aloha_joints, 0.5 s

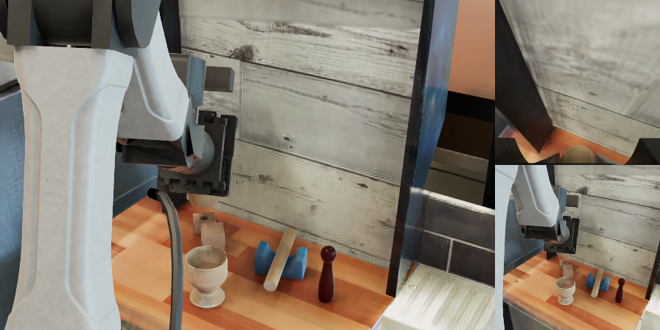R joints 25 115 54 29 3 2, 443 203 57, 78 32 -53, 38 -92 0, 40. Camera -209 -288 531, 74 48 -47, 54 -84 0
[0.444, 2.009, 0.949, 0.499, 0.047, 0.026, 0.54]

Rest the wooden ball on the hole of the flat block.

[0.445, 2.053, 0.939, 0.537, 0.049, 0.027, 0.46]
